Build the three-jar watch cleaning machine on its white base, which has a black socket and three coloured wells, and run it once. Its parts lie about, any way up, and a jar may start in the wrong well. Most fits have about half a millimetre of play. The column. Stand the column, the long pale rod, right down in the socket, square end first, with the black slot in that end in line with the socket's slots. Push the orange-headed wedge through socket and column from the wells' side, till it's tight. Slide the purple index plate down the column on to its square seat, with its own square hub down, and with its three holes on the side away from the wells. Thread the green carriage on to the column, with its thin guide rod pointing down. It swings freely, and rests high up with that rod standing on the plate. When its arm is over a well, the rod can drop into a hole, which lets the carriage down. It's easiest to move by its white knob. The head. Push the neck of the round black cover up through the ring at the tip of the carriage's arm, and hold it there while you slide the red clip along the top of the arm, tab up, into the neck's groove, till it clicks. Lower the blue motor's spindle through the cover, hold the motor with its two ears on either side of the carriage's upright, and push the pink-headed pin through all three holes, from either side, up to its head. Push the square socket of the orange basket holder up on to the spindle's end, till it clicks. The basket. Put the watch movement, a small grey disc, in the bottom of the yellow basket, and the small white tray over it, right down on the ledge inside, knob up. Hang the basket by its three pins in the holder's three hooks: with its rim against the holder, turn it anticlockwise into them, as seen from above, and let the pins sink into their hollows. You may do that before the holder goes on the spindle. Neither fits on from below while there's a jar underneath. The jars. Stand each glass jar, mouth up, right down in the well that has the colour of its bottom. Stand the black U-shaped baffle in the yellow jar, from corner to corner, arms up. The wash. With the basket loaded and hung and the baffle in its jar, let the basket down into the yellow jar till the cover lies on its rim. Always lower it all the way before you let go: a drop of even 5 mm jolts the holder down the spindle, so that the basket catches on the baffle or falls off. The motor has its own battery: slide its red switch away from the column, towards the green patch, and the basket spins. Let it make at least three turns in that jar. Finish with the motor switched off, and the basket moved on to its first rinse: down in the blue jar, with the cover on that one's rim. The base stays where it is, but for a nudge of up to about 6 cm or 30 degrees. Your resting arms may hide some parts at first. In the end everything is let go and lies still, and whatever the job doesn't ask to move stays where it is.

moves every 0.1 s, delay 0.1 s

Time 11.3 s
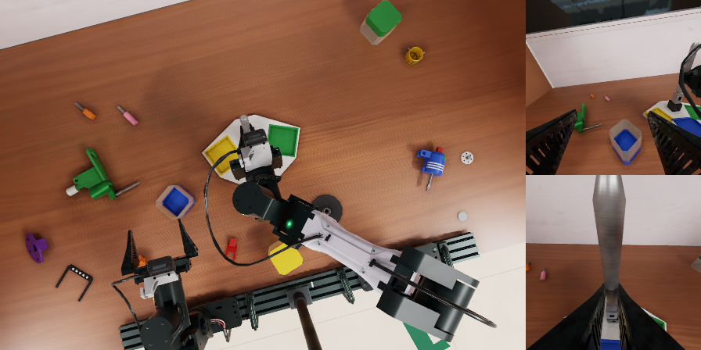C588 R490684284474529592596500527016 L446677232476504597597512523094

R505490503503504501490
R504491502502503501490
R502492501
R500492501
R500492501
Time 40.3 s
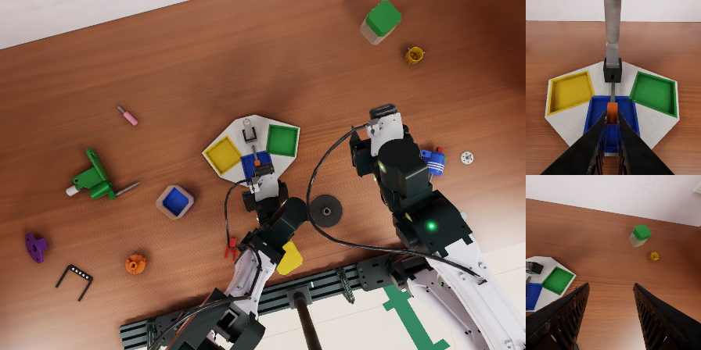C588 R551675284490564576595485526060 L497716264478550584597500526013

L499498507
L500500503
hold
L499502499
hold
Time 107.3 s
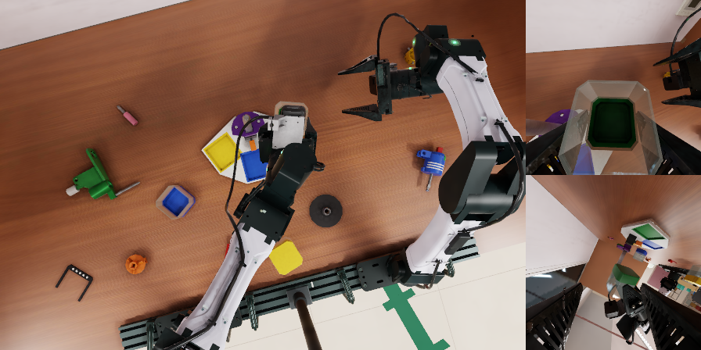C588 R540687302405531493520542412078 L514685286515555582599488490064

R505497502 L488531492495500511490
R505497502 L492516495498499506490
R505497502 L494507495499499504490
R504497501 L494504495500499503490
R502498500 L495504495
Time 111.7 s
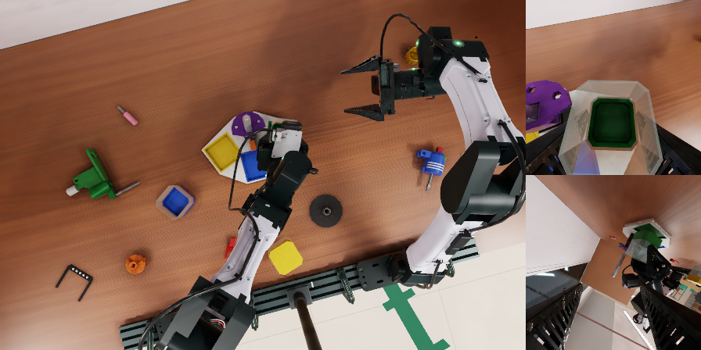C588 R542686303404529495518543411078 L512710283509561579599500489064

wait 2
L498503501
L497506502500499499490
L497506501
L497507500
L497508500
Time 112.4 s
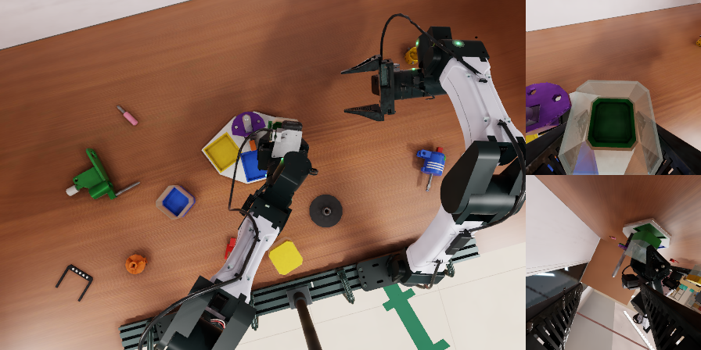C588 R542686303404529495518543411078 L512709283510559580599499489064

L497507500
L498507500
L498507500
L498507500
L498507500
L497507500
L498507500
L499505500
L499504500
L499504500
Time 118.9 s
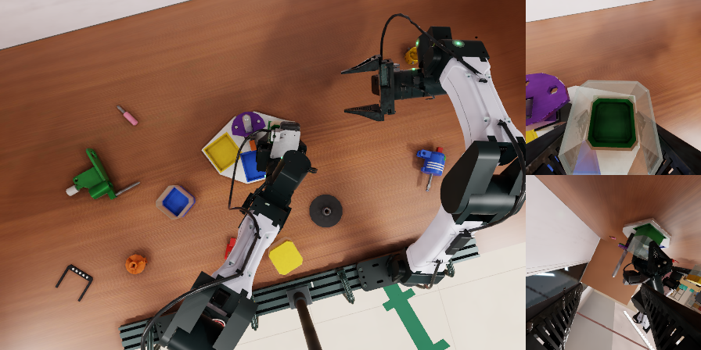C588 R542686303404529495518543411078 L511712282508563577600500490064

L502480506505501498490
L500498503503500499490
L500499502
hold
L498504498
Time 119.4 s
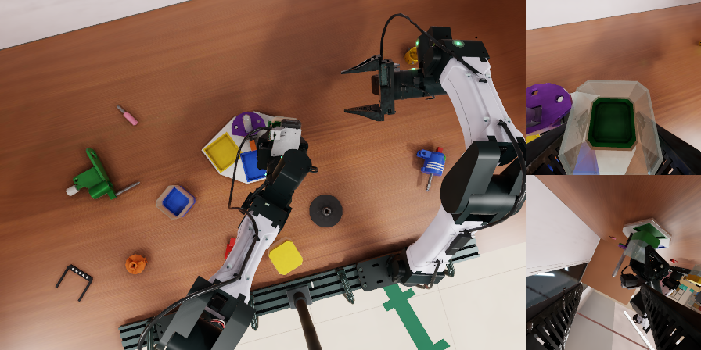C588 R542686303404529495518543411078 L512709284509560579600499490064

L498504498
L498504498
L498504498
L498504498
L498504498
L498504498
L498503499
hold
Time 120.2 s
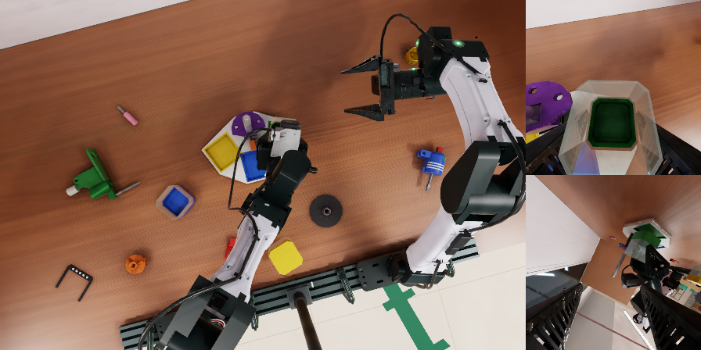C588 R542686303404529495518543411078 L512710283509560579600499490064

hold
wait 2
L499504500
L499508500
L499510500
L499510499
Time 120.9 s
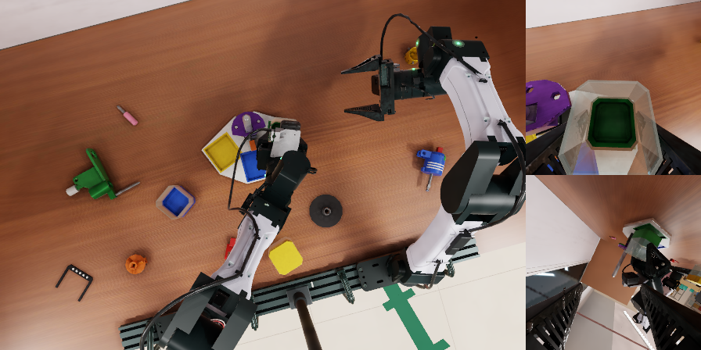C588 R542686303404529495518543411078 L512711284509560579599499490064

L499507500
L499505500
L499503500
L499502499
L500501500
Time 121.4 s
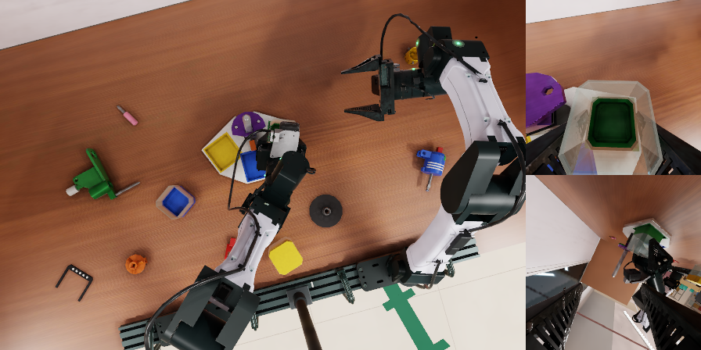C588 R542686303404529495518543411078 L511714283508560579599499490064

hold
L498507497497500502490
L496514493495500503490
L497507495497500502519
L498500497498500502519
L499495499499500501512
L501490501
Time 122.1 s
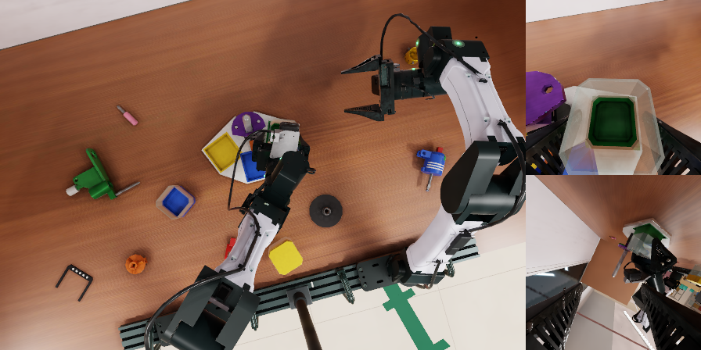C588 R542686303404529495518543411078 L511714283508561579599500490081

L501484489
L501479476500500498500
L500470468
L501466467502500497500
L503468466499499497500
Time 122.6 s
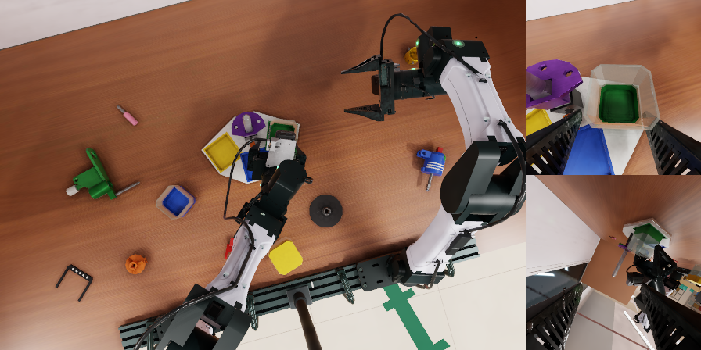C588 R542686303404529495518543411078 L508711276507563577600501490082

L502471464495497497500
L507470466488495492500
L513466470482492488500
L517464473480489484505
L521463474480488481505
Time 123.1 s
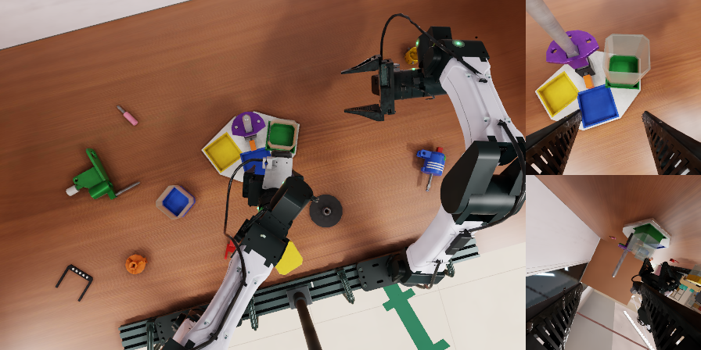C588 R542686303404529495518543411078 L505705261500579562600502496083

L516475469476487483505
L513485468472486485500
L514486467472485485500
L515487466471485485500
L513487465470485486505
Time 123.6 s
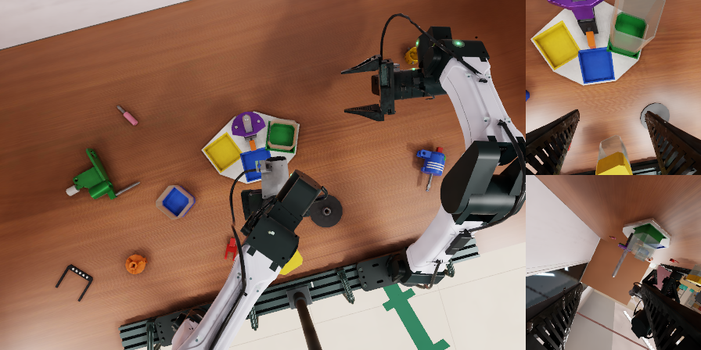C588 R542686303404529495518543411078 L507698246502596528599494514088

L513485466470485486505
L514485465470485486500
L514485464470485486500
L513484463469485487500
L514483464469486487500
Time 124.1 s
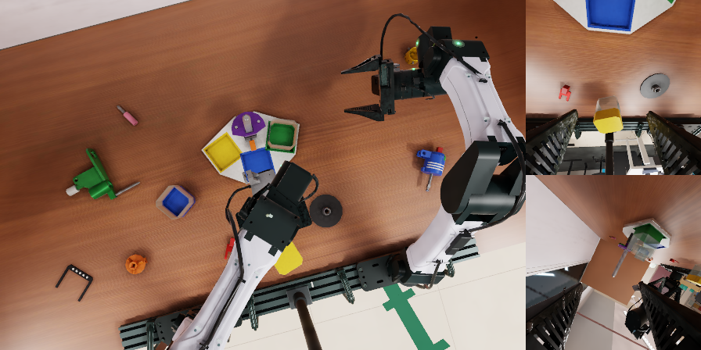C588 R542686303404529495518543411078 L507694231510599489594495535093

L512486461468486488500
L510489458466485489500
L510494462471487491500
L511500466475488492500
L512507478485493493500
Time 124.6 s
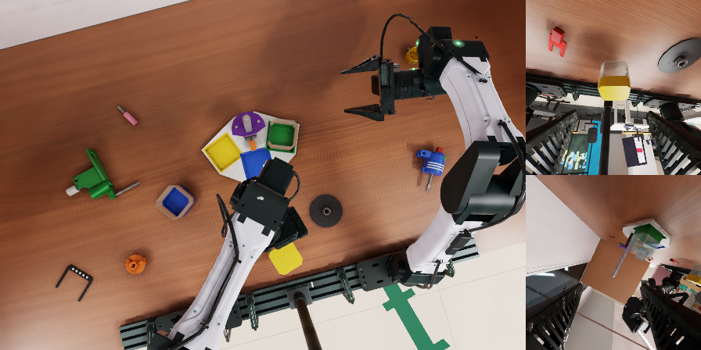C588 R542686303404529495518543411078 L508692218523587455587502549093

L513512488492496495500
L510509494496497496500
L507503492495497498500
L505499491495498499500
L505497492495498499500
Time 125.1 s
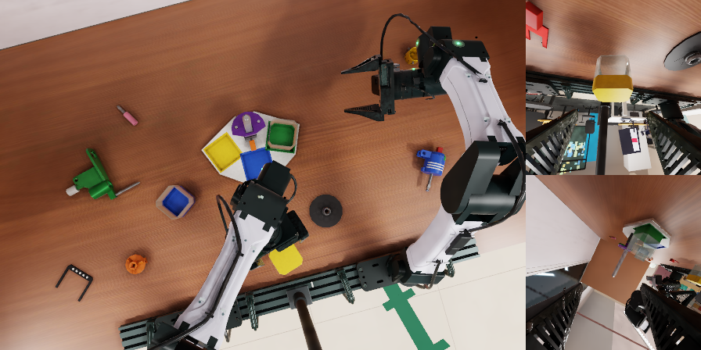C588 R542686303404529495518543411078 L510696215528583452586501552093

L505497492496498499500
L505498493496498499500
L504498492496498499500
L504497492496498499500
L504497492496498499500
L505496493496498499500
L505496493496499499500
L505496493496499499500
L505497494496498499500
L505497494497498499500
L507496492495498499500
L508494489494498499500
L508495490494498499500
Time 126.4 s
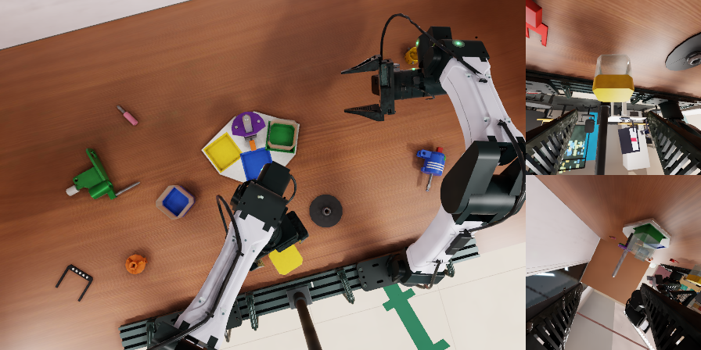C588 R542686303404529495518543411078 L510696215529582451585501552093

L507495492495497499500
L504497494496498499500
L502498496498499500500
L503498496
L503498495
L503498494
L503497495
L502497494
L503498495
L503498495
L503497495
L503497495
L503498495
L503498495
L503498495
L503497495
L503497494
L503498495
L503498495
L502497495
L502497495
L503498495
L503498495
L503498495
L503497495
L503497494
L503498495
L503498495
L503497495
L503497495
L503498495
L503498495
L503498495
L503497495
L503497495
L503498495
L503498495
L503497495
L502497495
L503498495
L503498495
L503497495
L503497494
L503498495
L503498495
L503497495
L502497495
L503497495
L503498495
L503498495
L503497495
L503497495
L505513493496500500500
L508529492495500501500
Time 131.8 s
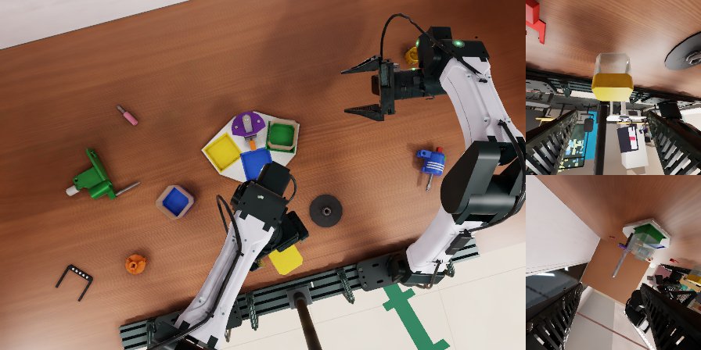C588 R542686303404529495518543411078 L510696215530582451585501553093

L507532486493499502500
L506526481493499502500
L506517481494499501500
L507515482494499501500
L508510482495499500500
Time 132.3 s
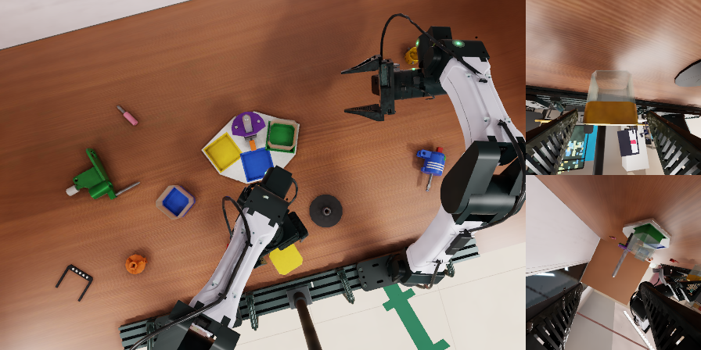C588 R542686303404529495518543411078 L511708213529582451585502553093

L508505482496499499500
L507500485496499499500
L506496488496499499500
L506494491497499498500
L506494492497499498500
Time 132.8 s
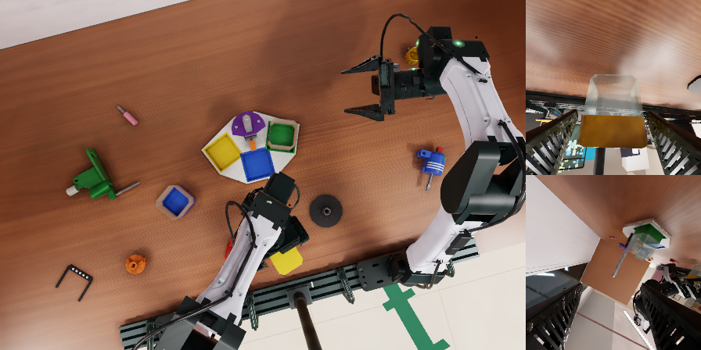C588 R542686303404529495518543411078 L512711211528582450585503553093

L506494491497499498500
L505494492497499498500
L505494492497499499500
L505494492497499499500
L506494492498499498500
L506494493
L505494492497499499500
L505493492497499499500
L506494492498499498500
L508492490497499498500
L509489487496498498500
L509489488496498498500
L508490490497498498500
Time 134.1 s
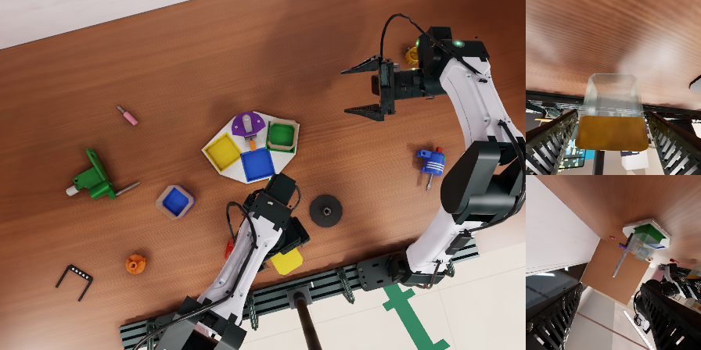C588 R542686303404529495518543411078 L513712210529581449585503553093

L505492493
L502495496499500499500
L502495496
L503494496
L503494495
L503494495
L503494495
L503494495
L503494495
L502495496
L502495496
L502495496
L502495496
L502495496
L502496497
L502496497
L502496497
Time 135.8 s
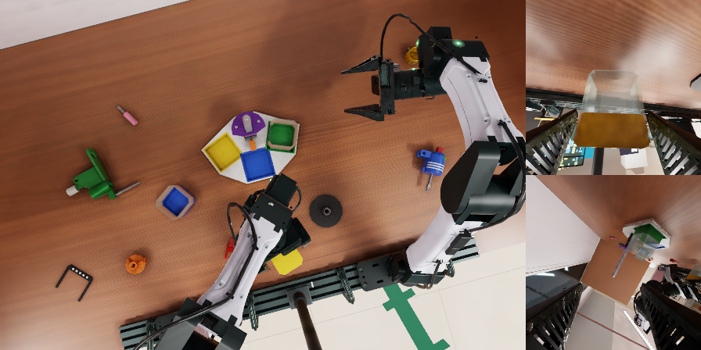C588 R542686303404529495518543411078 L513711210529581449584503553093

L502497497
L502497498
L502497498
L502498498
L502498498
L502498498
L502498498
L502498498
L501498499
L500498499
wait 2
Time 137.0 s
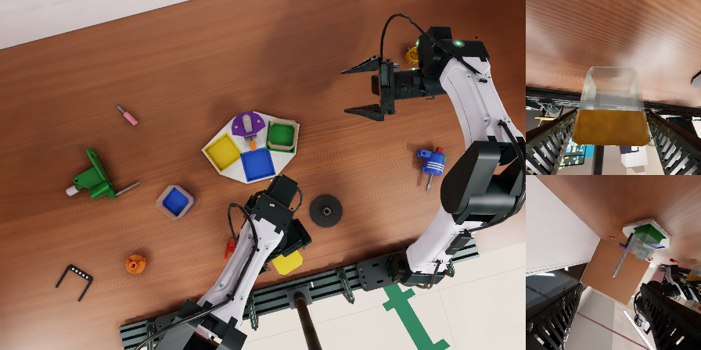C588 R542686303404529495518543411078 L514710209530581449585503553093

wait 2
R496503483502495499500 L500500499499499500462
R492506465504490498500 L499500499499499501462
R490511447508484498511 L499500499499500501482
R489512440513481498511 L499500499499500501491
R486515436517478499510 L499500500499500500491
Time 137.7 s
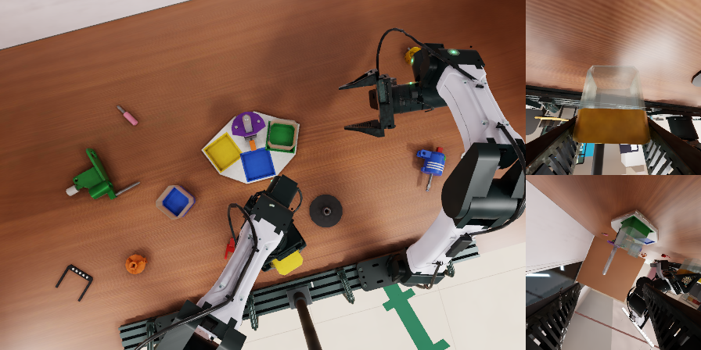C588 R541688292405529487524541412086 L514710209530580448585503553064

R487516434517477499505 L500500500500500500491
R488516437517477499500 L502489504501500499490
R490516440516478499500 L505478508502500499490
R490514451514481499500 L505467515506500497490
R490513461511485499500 L505461522511501494490
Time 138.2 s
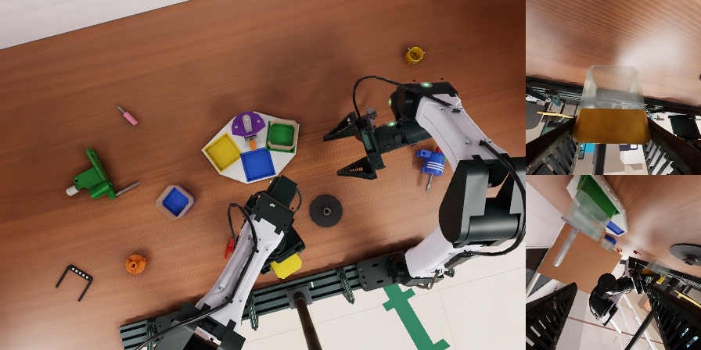C588 R535693267411532469545553428093 L513707208528579446584506553064

R489510476507490499500 L504467531519503491490
R489507485503495499500 L505475540526505489490
R492504492501497499500 L502483544530505488490
R495501493 L499486544530506489490
R497500495 L498486543530506489490
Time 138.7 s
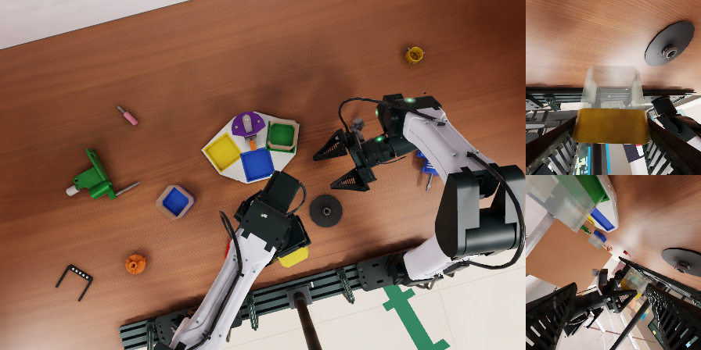C588 R532697260414535463551559437093 L516696218537587467586481548064

R497500495 L497487541530507490490
R497500495 L498491541530507489490
R497500495 L499494540529507488490
R498500495 L499504540529507489490
R498500495 L499511538528507489490
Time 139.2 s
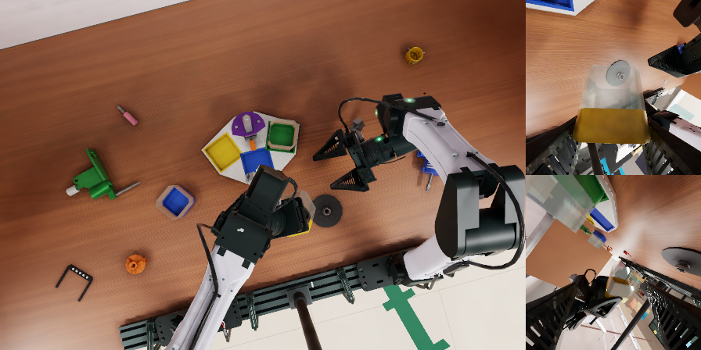C588 R532697260414535463551559437093 L517693235552585501582450526064

R498500497 L498522530522506492490
R498500497 L497528523516505494490
R498500497 L498524517511504495490
R498500497 L498522514508504496490
R499500497 L499511509506503497490
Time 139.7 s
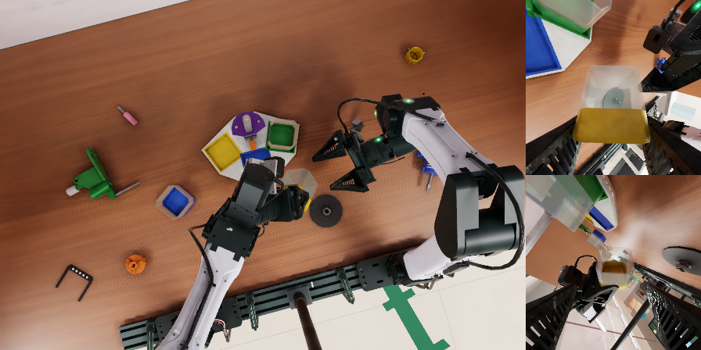C588 R531697260414535463551558437093 L518701246562576521577436505064

R499500497 L500500507505501498490
R499500498 L500497507504501499490
R499500498 L500496507504500499490
R499500498 L500496507503500499490
R499500498 L500497507503500499490
R499500498 L500496507503500499490
R499500498 L500497507503500499490
L500497507503500499490
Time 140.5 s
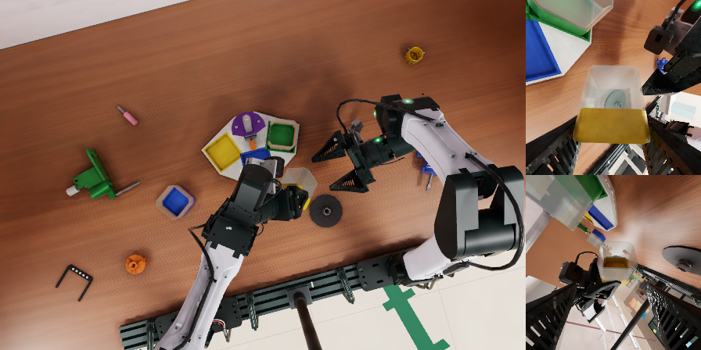C588 R531696259414535462552558437093 L518702246563575522576435503064

L500496507503500499490
L500496507503500499490
L500496507503500499490
L500496507503500499490
L500496507503500499490
L500497507503500499490
L499497506
L499498504
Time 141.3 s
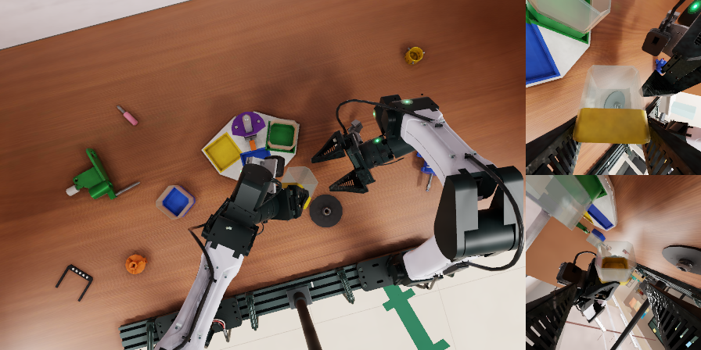C588 R531696259415535462552558437093 L518702247563574523576435502064

L499498504
L499499504
L499499504
L499498504
L499498504
L499498504
L499498504
L499499504
L499498504
L500499503
L500499502
L500499502
L500499502
L500499502
L500499502
L500499502
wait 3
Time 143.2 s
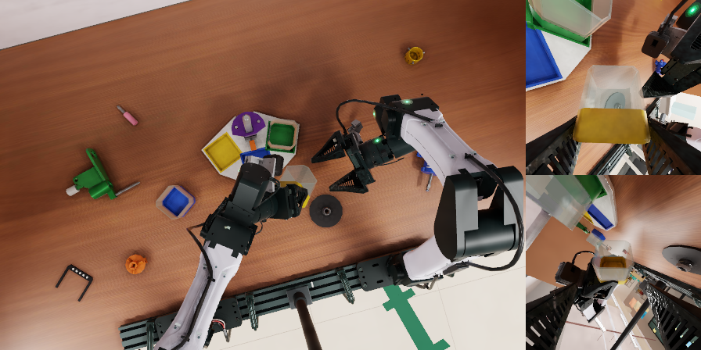C588 R531696259415535462552558437093 L518702248563574524576435501064

hold
R494502497500500501487
R487503494500500501487
R484503492498500501493
R483501493496501502500
R484501494495503502500
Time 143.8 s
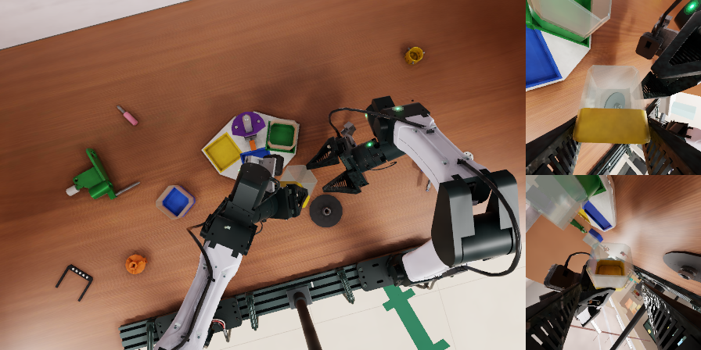C588 R527699257416537461554560441080 L518702248563573524575434501064

R483500494495503502500
R483499494494503501500
R484499494494503501500
R484500494493503501500
R485500493492503501500
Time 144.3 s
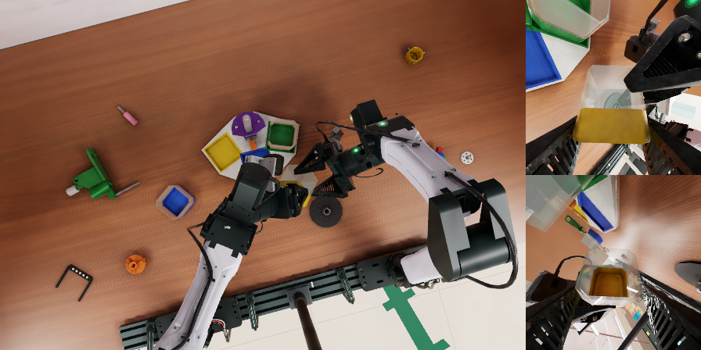C588 R521702255416538462554562442080 L518701248564573524575434501064

R485501492491503501500
R486502492491503500500
R491500494491502500500
R495497496492502500500
R498496499494502501500
